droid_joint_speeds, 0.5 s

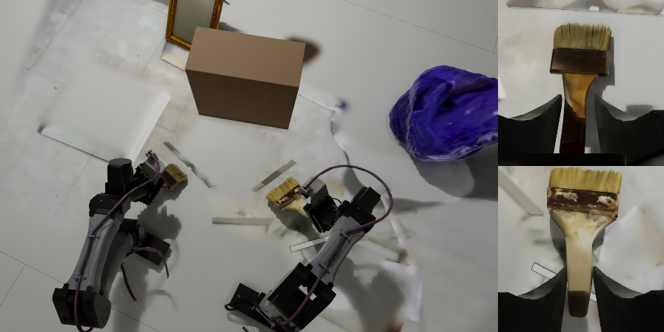R joints -15 99 74 -66 -38 -85, 315 -232 114, 14 60 -79, 95 -32 -7, 31. L joints 21 36 22 -42 20 29, 173 255 73, 62 -12 -77, -23 -97 -4, 40. Camera 66 -144 1178, 26 14 -95, 46 -89 0

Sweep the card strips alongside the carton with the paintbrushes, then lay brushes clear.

[0.00, 0.00, 0.00, 0.00, 0.00, -0.01, 1.00, -0.47, 0.72, 0.29, 0.40, -0.28, -0.32, 1.00]
